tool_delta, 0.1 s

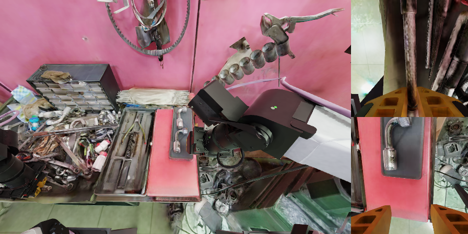R 70 378 177, -24 93 27, 97 24 1, 39. L -455 499 91, -19 98 -11, 2 12 99, 9. Camera 557, 0 79 61, 100 1 0

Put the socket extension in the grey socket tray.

R500500500500500500501 L473495444499501511491
